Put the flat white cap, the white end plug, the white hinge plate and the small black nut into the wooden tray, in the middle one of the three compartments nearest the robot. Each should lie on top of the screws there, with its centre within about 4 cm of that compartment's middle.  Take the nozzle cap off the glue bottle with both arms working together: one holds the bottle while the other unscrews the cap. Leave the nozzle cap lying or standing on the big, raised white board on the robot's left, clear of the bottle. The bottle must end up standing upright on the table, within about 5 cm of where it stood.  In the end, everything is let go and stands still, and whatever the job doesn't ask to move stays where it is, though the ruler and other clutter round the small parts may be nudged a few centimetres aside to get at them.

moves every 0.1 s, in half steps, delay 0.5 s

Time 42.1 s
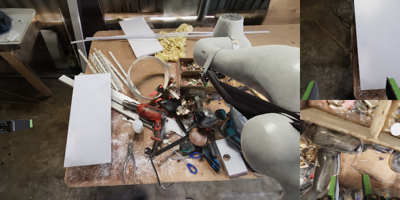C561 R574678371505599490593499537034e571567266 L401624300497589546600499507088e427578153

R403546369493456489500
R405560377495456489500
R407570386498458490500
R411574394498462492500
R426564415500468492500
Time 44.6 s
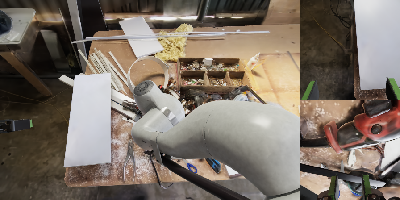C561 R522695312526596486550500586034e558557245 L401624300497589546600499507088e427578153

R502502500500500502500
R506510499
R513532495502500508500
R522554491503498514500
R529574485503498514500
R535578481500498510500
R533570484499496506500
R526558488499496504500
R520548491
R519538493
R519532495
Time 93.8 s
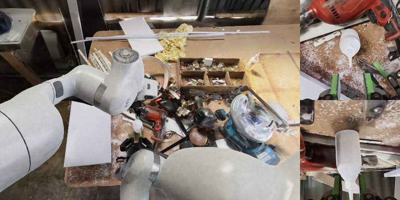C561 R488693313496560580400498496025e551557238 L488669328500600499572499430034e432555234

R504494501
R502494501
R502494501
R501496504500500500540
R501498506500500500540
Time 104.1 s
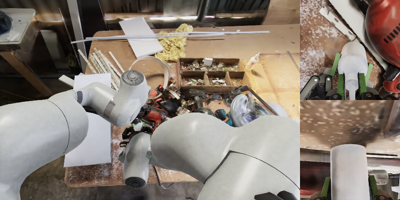C561 R489706330497560580400500496049e543566255 L488692329497600500588502548019e438561245

L505492497498446492490
L505492497499470494490
L505492497499482494490
L505492497499490494490
L505494497499494494490
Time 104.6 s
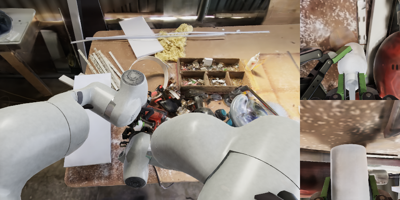C561 R489706330497560580400500496049e543566255 L488691329497600500534501594019e439560244

L505494497499496494490
L505494497499498494490
L505494497
L505494497
L505494497
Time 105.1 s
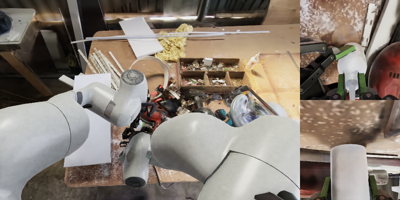C561 R489706330497560580400500496049e543566255 L488691329497600500517501599019e439560244

L505496497
L505500497
L505504497
L501508498
L491512504
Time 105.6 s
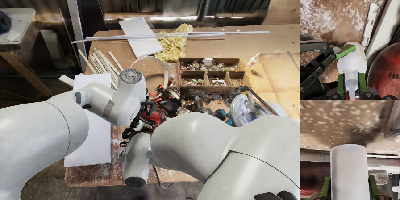C561 R489706330497560580400500496049e543566255 L488691329499600499514501599019e439560243

L482512510
L478512511
L480512511
L483512508
L489512507
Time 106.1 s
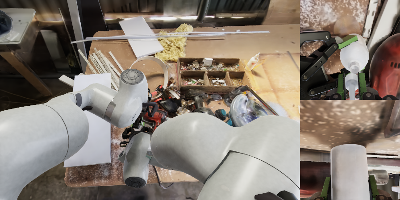C561 R489706330497560580400500496049e543566255 L491689327501600499517500599019e439559242

L491512504
L493508504
L495504503
L494492501
L494478501
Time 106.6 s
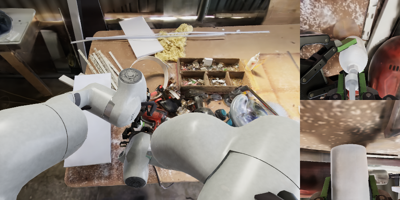C561 R489706330497560580400500496049e543566255 L490689328501600499516500599019e438559242

L475466500
L456454498
L415452496
L380452489
L351460486
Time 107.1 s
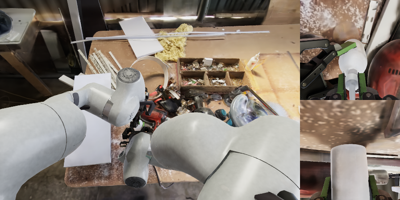C561 R489706330497560580400500496049e543566255 L488689329501600499515501599019e438559242

L337466481
L337472481
L342478482
L359492486508500498490
L372504489508500498490
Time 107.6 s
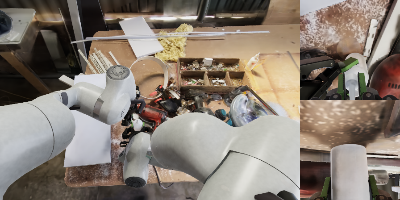C561 R489706330497560580400500496049e543566255 L476688329500600498516502599019e434558240

L398516494508500498490
L419524497506500501490
L451522501
L473518508
L491510514
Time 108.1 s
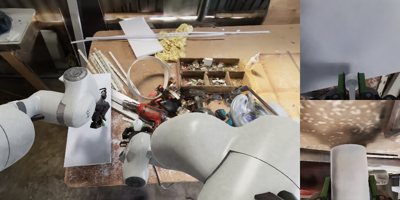C561 R489706330497560580400500496049e543566255 L445689326500600496515504599019e426555234

L498504517
L500498518
L500496518
L500496518
L500496518
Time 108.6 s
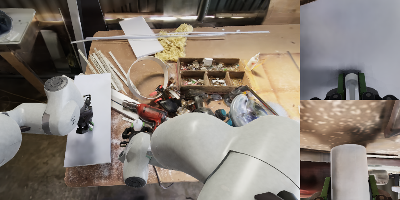C561 R489706330497560580400500496049e543566255 L432695323500600497515503599019e423555234

L500496518
L500496518
L500496518
L498496511
L500496508
L499496506
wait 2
L499498496
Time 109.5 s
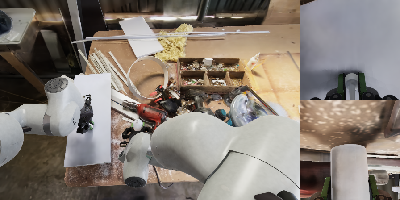C561 R489706330497560580400500496049e543566255 L432696325500600500515500599019e423555235

L499498494
L499498494
L499498494
L499498494
L499496496
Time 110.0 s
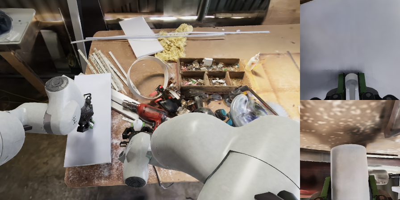C561 R489706330497560580400500496049e543566255 L432696326500600500515500599019e424555236

L499496496
L500496498
L500496498
hold
R500502498498500500517 L500496498500502500526
R500502498498500500517 L500496498500502500526
R500502498498500500517 L500496500500500500526
R500500500500500500513 L500496500502500500517
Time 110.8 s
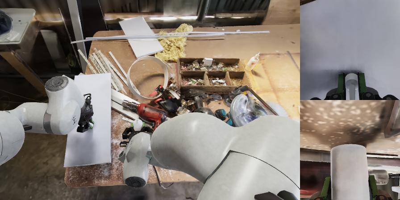C561 R489706330497560580400500496049e543566255 L432696325500600499515501599019e424555236

R497490505 L502498500502500500505
R491482506 L501498498
R491480506
R493482506
R497486503
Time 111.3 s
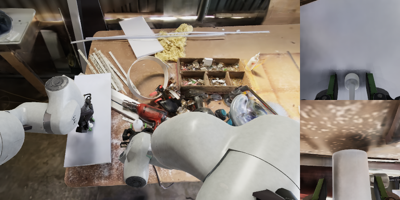C561 R490708330497562579400500496066e543567255 L432695325500600499516501599043e424555236

R500488500
R501490498
R501490498
R501492496
R503494495
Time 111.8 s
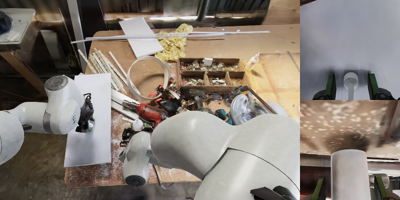C561 R489707330497562579400499496066e543567256 L432695326500600499516501599045e424555235

R506494492 L501494504
R507494488 L501488504
R508484473 L500466502
R507472461 L500444502
R506460447 L500420498
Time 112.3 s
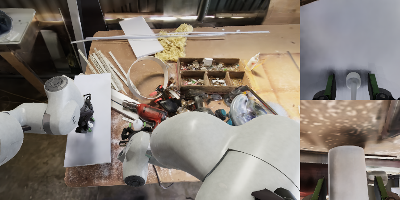C561 R488706331496561579400499496066e543567255 L432695325500600499516501599045e423555235

R507452437 L500402498
R509442426 L498392499
R512438421 L496390501496494501500
R514438421 L496398501496494501500
R513438423 L499408502496494501500
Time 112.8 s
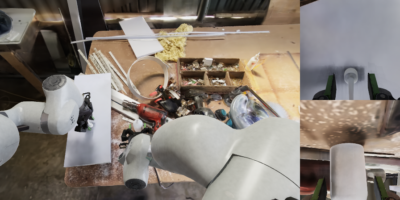C561 R488704328496560580400500495066e544565252 L432691326500600501517499599045e422554231

R512450439 L499432504496494501500
R510464456 L499454504497494503500
R509480475 L499476504497494503500
R505492486 L501490504495494503500
R501500494 L501496504495494503500
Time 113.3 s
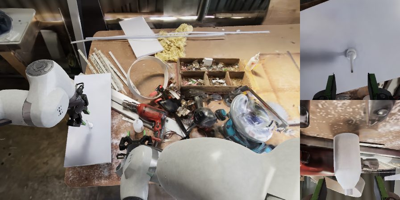C561 R488695315496560580400500495066e549558241 L432673325501600501518499598045e419552219

R499504494 L501496504495494503500
R497504495 L501496506497494503500
R497504495 L501496506497494503500
R495502495 L501498506497496503500
R495502497 L501500506
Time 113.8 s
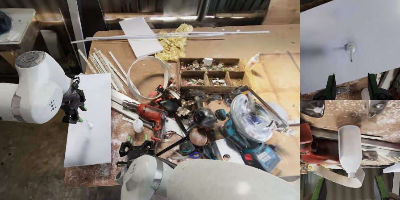C561 R490689309496559581400500495066e554555233 L432666325501600501518498598045e417552215

R496500499 L499504506
R496500501 L499506506
R497498503 L499508506
R497498505 L501506504
R497498505 L501504504
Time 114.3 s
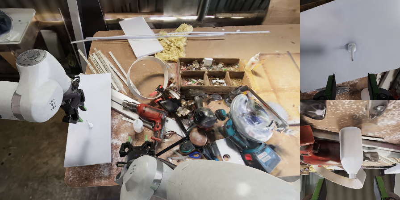C561 R490689308497560580400500496066e554555232 L432665325501600500516500599045e418552215

hold
hold
hold
hold
hold
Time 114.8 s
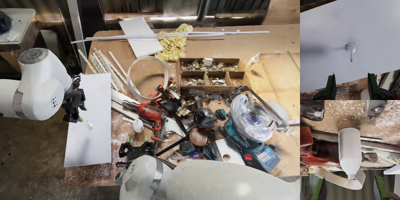C561 R490689308497560580400500496066e554555232 L432665325500600499516501599045e418552216

hold
hold
hold
hold
hold
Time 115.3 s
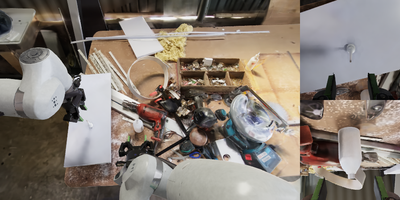C561 R490689309497560580400500496066e554555232 L432665326500600499516501599045e418552217

hold
hold
hold
hold
hold
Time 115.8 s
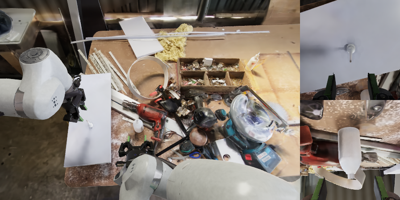C561 R490689308497560580400500496066e554555232 L432665326500600499516501599045e418552217

hold
